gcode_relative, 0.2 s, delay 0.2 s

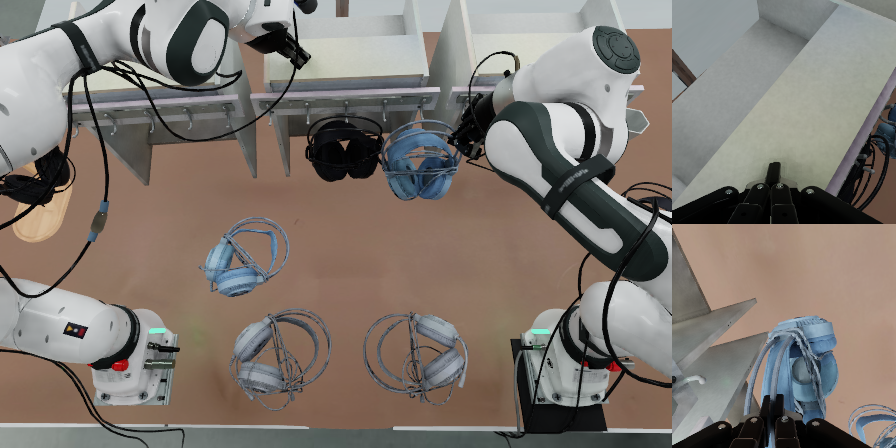R 355 -215 349, 22 29 -93, -95 26 -15, 7. L 496 87 426, 32 -42 -85, -80 -60 -1, 0. Camera -92 16 1048, 36 1 -93, 0 -100 -1

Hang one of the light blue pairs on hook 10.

T1 G91 G1 X0.1 Y0.5 Z0.2 A0.0 B0.0 C0.0 S0.1
T2 G91 G1 X0.0 Y0.0 Z0.0 A0.0 B0.0 C0.0 S0.4
